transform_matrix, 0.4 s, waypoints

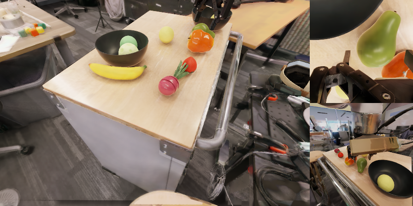R 466 -167 57, 17 23 -96, -80 60 0, 83. Camera 389 460 294, 27 -60 -75, -92 -40 -1
matrix: -0.576 -0.799 0.172 0.466 -0.766 0.601 0.229 -0.167 -0.286 0.000 -0.958 0.057; gripper: 0.083

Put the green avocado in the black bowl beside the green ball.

matrix: -0.576 -0.800 0.168 0.474 -0.767 0.600 0.227 -0.159 -0.282 0.002 -0.959 0.023
